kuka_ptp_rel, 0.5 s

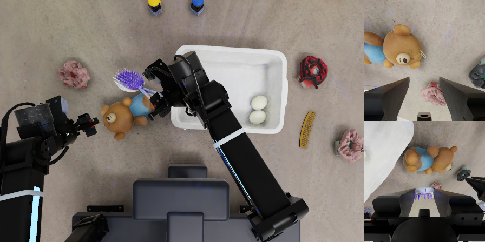R joints 30 122 107 -53 -30 -2, 384 72 192, 4 58 -81, -63 65 43, 35. L joints 12 88 61 -50 9 -8, 305 295 152, 25 -10 -96, -33 93 -18, 52. Camera 304 16 853, 2 -1 -100, 1 -100 2

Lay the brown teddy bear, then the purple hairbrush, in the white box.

R: PTP_REL {A1 -19.63, A2 2.78, A3 6.07, A4 -13.47, A5 -6.30, A6 -43.18}
R: GRIP(0.0)
L: PTP_REL {A1 -2.65, A2 -9.49, A3 -4.29, A4 -3.39, A5 1.29, A6 -1.43}
L: GRIP(51.6)
